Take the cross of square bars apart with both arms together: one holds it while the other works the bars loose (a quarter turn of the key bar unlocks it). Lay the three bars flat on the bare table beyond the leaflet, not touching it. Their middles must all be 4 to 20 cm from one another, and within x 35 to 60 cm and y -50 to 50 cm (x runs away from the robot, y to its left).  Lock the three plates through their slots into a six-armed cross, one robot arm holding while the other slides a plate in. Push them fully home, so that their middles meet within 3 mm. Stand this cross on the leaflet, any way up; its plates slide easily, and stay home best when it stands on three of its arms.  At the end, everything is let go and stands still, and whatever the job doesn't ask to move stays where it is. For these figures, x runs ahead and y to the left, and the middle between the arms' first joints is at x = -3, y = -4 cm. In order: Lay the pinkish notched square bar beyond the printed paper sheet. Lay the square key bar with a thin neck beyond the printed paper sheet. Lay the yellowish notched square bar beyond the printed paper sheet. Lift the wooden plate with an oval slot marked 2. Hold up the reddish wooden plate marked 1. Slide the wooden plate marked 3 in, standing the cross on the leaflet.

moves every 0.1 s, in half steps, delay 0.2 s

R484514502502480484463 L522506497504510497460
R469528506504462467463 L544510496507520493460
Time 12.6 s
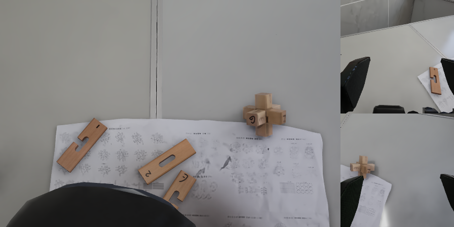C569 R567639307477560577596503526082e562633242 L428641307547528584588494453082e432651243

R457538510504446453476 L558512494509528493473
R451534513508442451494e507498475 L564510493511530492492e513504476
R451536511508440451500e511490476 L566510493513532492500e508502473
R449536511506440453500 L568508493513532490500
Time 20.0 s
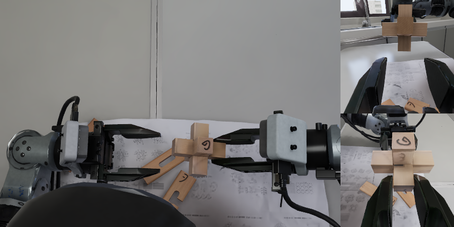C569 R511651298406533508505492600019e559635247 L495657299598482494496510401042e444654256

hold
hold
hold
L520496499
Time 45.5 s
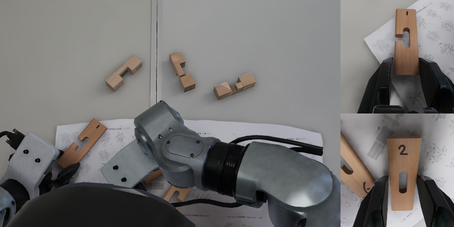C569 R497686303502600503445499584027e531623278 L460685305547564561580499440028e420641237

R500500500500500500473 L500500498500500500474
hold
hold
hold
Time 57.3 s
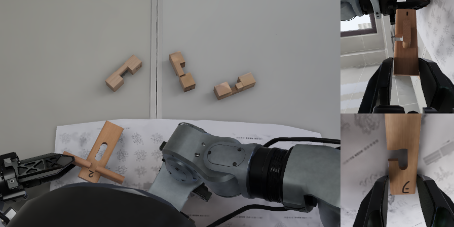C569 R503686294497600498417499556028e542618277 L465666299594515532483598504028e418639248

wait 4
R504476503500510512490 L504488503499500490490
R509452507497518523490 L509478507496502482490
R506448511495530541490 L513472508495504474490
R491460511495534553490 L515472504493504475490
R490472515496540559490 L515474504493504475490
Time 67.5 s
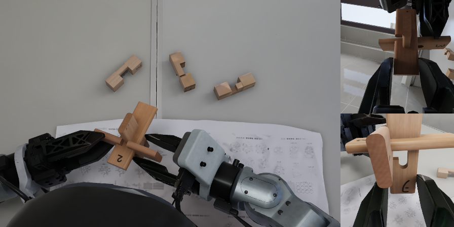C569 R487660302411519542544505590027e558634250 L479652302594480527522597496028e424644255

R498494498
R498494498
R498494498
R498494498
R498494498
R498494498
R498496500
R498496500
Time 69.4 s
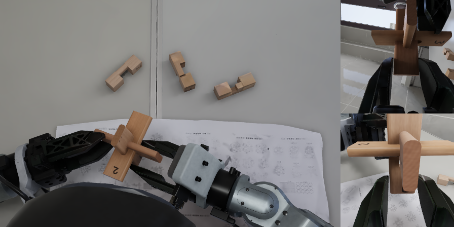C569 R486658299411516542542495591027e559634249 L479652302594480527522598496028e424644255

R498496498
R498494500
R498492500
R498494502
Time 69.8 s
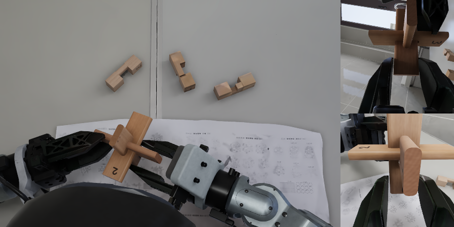C569 R486657299411516543542494590027e559634249 L479652302594479527522597496028e424644255

R500494502
R501498504
R501504504
R501504504
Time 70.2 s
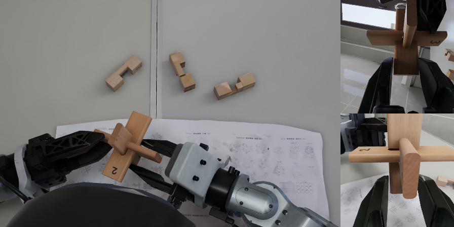C569 R486657299411518542542494591027e559633250 L479652302594479527523597496028e424644255

R501502504
hold
hold
L500500500500500500519
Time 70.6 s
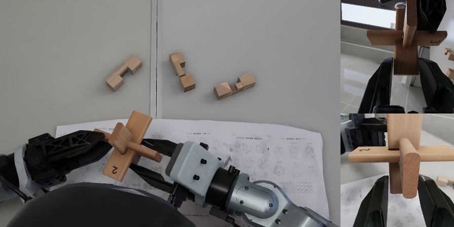C569 R485657300411517542542495591027e559633250 L479652302594479527522597497028e424644255

L500500500500500500519
L500498498500500500516
R505506505 L500496498
R505506505 L494498497
R504504503 L487500496
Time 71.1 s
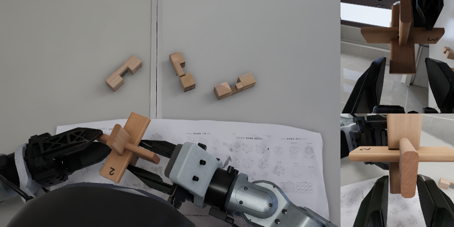C569 R485656299410516541540495591027e559634250 L479652303594481528521598497045e424644255

R514518502508502481490 L477504493
R526530501516502466490 L470512490
R532540498522500455490 L462512489
R531544492522498453490 L460512489499500504500
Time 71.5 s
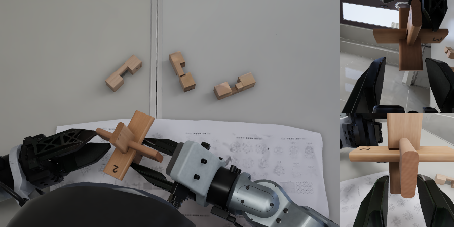C569 R487658300412521543542490590027e560633250 L476652302594479528523597497045e423643255

R531544494522498453490 L451510494491496507500
R533544494520500453490 L445506499487492508500
R533544494520500453490 L444498507483488508500
R535546493522500451490 L445490513481484507500
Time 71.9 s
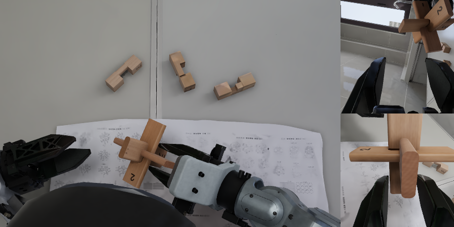C569 R493665300421539547536467587027e562629250 L469654301594482529520598495045e420640254

R534550495522500453490 L448490517479482509500
R534554495520500455490 L446488517479482509500e471454494
R522552497514500470490 L446486517479482509500e471450498
R511548494506500485490e489524491 L448490517479482509500
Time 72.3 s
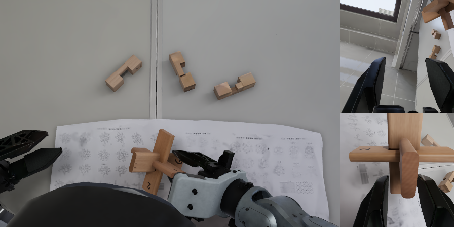C569 R499673300434553553525448582027e563627250 L459653302592492539515598485045e416635252

R504532497501500494490e491520491 L467494512486488504500
R506518497 L483496508494494501500
L494500503
R502504498
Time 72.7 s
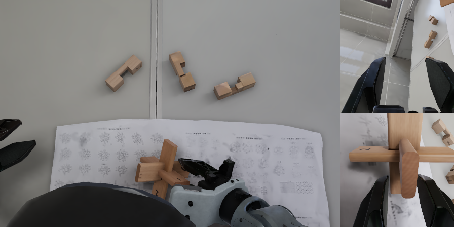C569 R501680299439557556519443580027e562630249 L452652305588501547511596476045e412628251

R502504498
R499504496
R499502496
hold
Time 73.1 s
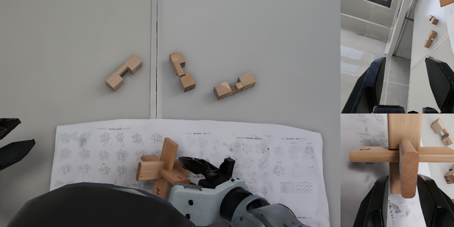C569 R501680300440557556519442579027e562630249 L452652305588501547512596476045e412628252

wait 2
R500502498
R500504500
R500508500
R500510500
R500510498
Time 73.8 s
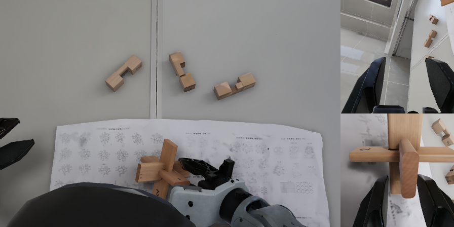C569 R501680299439557556519442579028e562630249 L452652305588501547512596476045e412628252

R500510498
R500510500
R500510500
R502512498
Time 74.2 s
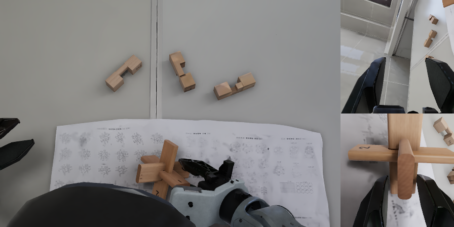C569 R501681299439557556519442579028e561631249 L452652305588501547512596476045e412628252

R500500500500500500490
hold
hold
hold
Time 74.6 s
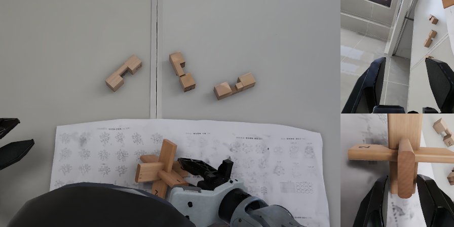C569 R501681300439556556519442579028e561631249 L452652305588501547512596476045e412628252

hold
R500502500500500500514
R500502500500500500509
R509494493500500500507
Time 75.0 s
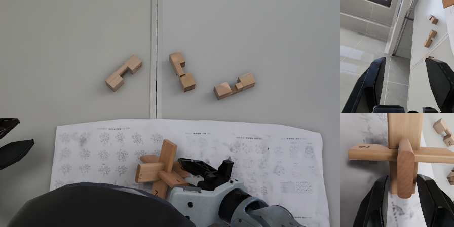C569 R501681300439556556519442579028e561631249 L452652305588501547512596476045e412628252

R518486483
R527474472
R528464468
R539450462
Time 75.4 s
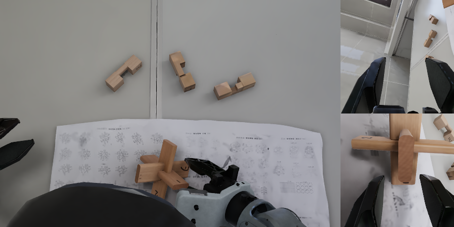C569 R504681298440557556518442579036e563629247 L452652305588501547512596476045e412628252

R547442457
R556428452
R558422452501498506500
R534444467501498508500
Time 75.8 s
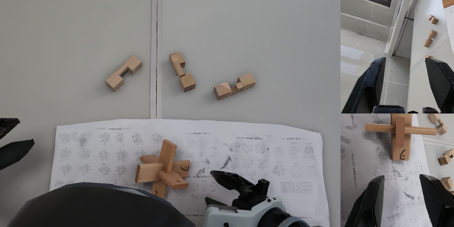C569 R514673291441558556517441579036e569618241 L452652305588501547512596476045e412628252

R504468485501498510500
R490490497501500508500
hold
hold
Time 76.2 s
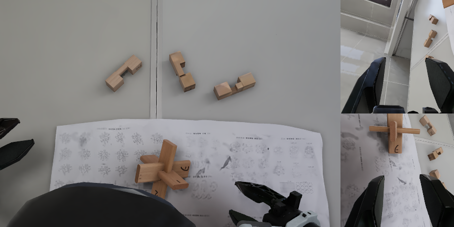C569 R519665286439556556518441579036e571606236 L452652305588501547512596476045e412628252

hold
hold
hold
hold
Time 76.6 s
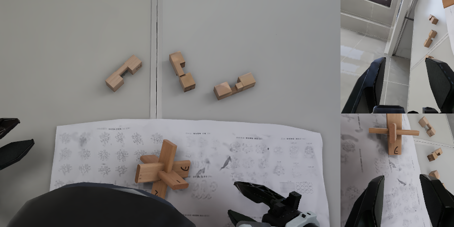C569 R519664286439556556519441579036e571606236 L452652305588501547512596476045e412628252

hold
hold
hold
hold
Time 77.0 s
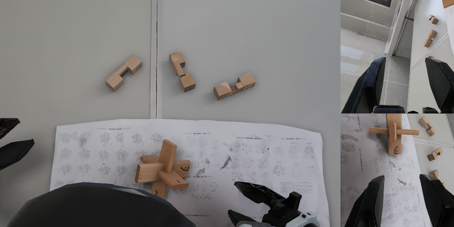C569 R519664286439556556519442579036e571606236 L452652305588501547512596476045e412628252

hold
hold
hold
hold
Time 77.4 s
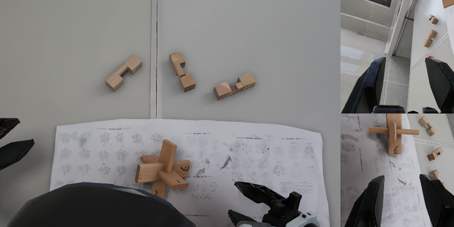C569 R519665286439556556519442579036e571606236 L452652305588501547512596476045e412628252

hold
hold
hold
hold
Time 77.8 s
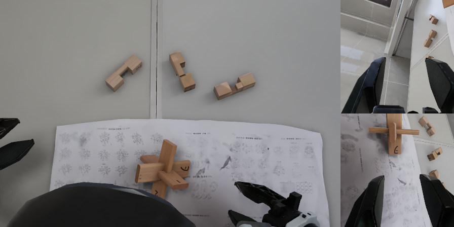C569 R519665286439556556519442579036e571606236 L452652305588501547512596476045e412628252

done
